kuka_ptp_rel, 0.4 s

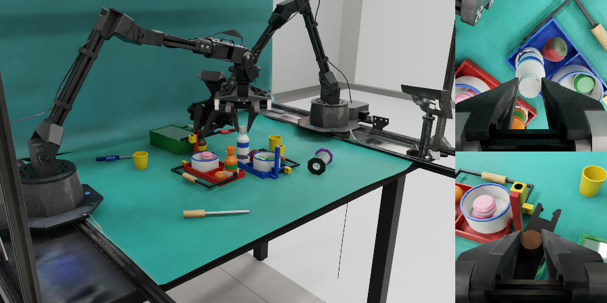R joints -31 22 33 -74 -49 37, 104 -5 80, -34 84 -42, 93 38 0, 20. L joints -5 33 -20 9 70 -54, -19 -63 111, 14 -15 -98, -69 -72 1, 21. Camera -876 703 463, 72 -60 -35, -64 -77 0

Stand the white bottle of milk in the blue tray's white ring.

R: GRIP(12.2)
L: PTP_REL {A1 -0.03, A2 -0.11, A3 0.15, A4 0.01, A5 -0.05, A6 -0.04}
L: GRIP(10.5)
